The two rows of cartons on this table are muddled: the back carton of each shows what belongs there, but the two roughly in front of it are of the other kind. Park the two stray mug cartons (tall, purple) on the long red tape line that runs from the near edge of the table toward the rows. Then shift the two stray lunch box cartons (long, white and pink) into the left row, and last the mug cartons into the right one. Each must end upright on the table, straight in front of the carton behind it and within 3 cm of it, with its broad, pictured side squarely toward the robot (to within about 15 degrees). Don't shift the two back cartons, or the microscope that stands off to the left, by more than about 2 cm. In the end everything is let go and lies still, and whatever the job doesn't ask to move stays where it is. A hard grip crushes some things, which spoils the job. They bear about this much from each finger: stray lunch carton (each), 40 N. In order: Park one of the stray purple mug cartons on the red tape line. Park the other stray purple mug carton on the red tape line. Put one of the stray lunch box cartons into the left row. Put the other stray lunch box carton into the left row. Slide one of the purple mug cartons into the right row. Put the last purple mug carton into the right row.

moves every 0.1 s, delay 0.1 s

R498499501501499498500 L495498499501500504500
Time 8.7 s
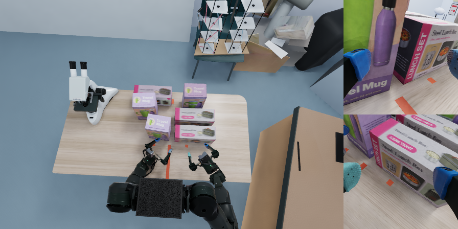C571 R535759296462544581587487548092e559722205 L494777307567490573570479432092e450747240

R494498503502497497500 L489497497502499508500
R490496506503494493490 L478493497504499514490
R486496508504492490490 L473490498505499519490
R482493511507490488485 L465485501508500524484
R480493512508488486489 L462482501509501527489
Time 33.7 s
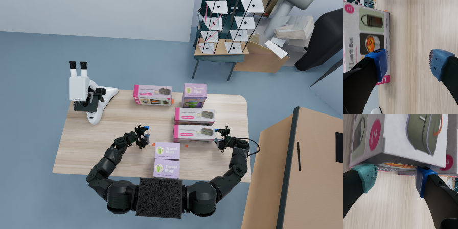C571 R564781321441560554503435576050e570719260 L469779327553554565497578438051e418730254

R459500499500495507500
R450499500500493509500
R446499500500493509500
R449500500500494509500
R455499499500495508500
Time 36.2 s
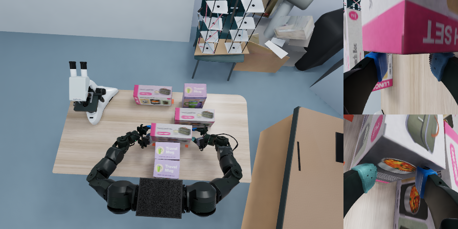C571 R531778321424548544504436577050e569723257 L473776327553555564496578437051e419730254

R489495499501498504500 L510495497500502497500
R489494500501498503500 L510495497500502497500
R489495499501497503500 L510495497500502496500
R489495498501497504500 L511495497500503496500
R489495499501497504500 L511495496500503496500
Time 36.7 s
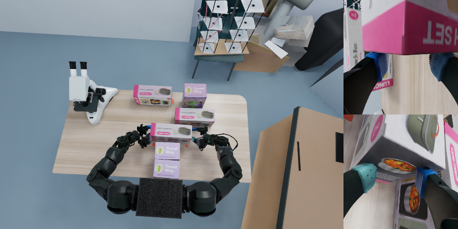C571 R531778321424548544504436577050e568723257 L473776328553555565496578437051e418730254

R482494499501496505500 L503495496500502497500
R474494499501495505500 L496495496500500498500
R458492501501493507500 L480494497501498499500
R448490502501491508500 L470493498501496500500
R435490507500492507500 L457494504500494502500
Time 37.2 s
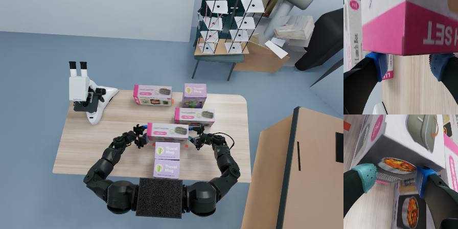C571 R523777322421545541504436577050e566724259 L465775328549556567497578437051e416728253

R430490513500495504500 L452494509500494502500
R432489523501502497500 L455495524501494503500
R439489531501509490500 L462495536501494504500
R457489534501514486500 L480495542501495503500
R470490534501516484500 L494496543502495503500
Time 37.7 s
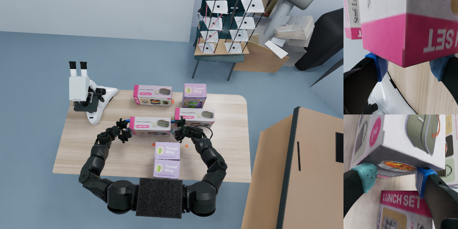C571 R498778336436558550503437578050e551729268 L438775341531561573497577436051e415724258

R482494533501518482500 L505498540502496502500
R484495532500518482500 L507499538501496503500
R484496526499515484500 L508500532501496503500
R485496521500512487500 L509499527501497501500
R486497514500509491500 L511499519501499500500
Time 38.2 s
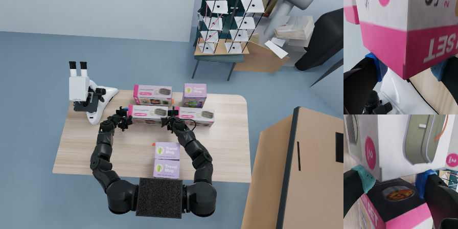C571 R498778350478574563505436577050e537728276 L436776356518562576497578437051e424725270

R486497511500507493500 L513498515501500499500
R486499507500503497500 L513500510
R485501504501500500500e484489508 L513502508502501498500
R489505501501499501500 L512505504501501498500
R493507500500498500500 L509508502500501499500
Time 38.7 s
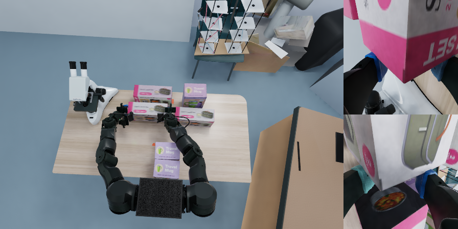C571 R499780355495576565507436576050e526723281 L435778361512562577497578438051e429724276

R494509498499499501500 L508508501
R497509498 L508508500
R500506498499500500500 L504507498499501500500
R504504498 L500505498
R510500495 L493501496
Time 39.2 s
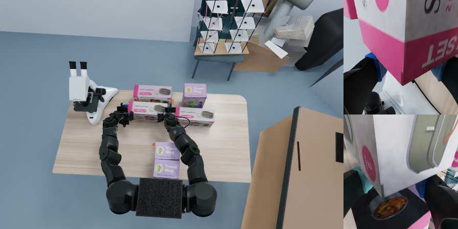C571 R498782356495576565507435576050e525722281 L434779363513560579497580440051e433723279

R516496494 L487500493
R514498496 L486500495
R512503498499502497500 L489501498498498502500
R512505499499502496500 L489503498498497502500
R512505499499502496500 L488504497498497502500
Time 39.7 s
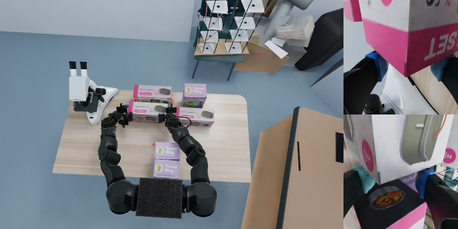C571 R499779355491575566507434575050e530724280 L435778362517560578497579439051e432723279

R512505499499502496500 L489503498499497502500
R512505499499502496500 L489503498499497503500
R509504499499502497500 L493503498499498502500
R506503500 L496501499
R503502500 L496501499
